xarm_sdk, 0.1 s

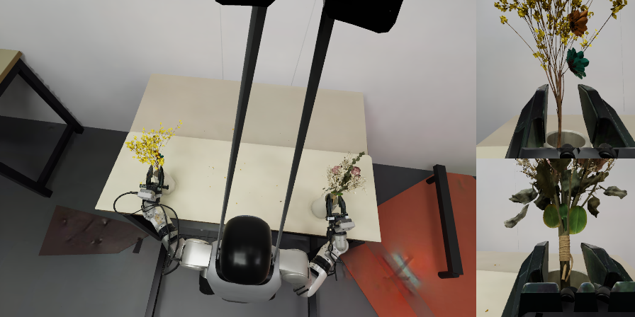R 253 -308 155, 90 18 40, 20 -98 0, 32. L 291 345 175, 82 -4 57, -6 -100 2, 27. Camera -87 26 1029, 46 3 -89, 9 -100 2
right.set_servo_cartesian([253.3, -308.3, 155.2, -0.3, -66.5, -168.3])
right.set_gripper_position(330)
left.set_servo_cartesian([290.6, 345.4, 174.9, 1.6, -55.2, 175.4])
left.set_gripper_position(284)

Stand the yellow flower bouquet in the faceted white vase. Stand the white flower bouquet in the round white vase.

right.set_servo_cartesian([253.2, -308.5, 155.2, -0.3, -66.5, -168.3])
right.set_gripper_position(751)
left.set_servo_cartesian([290.8, 345.3, 175.2, 1.6, -55.2, 175.4])
left.set_gripper_position(710)
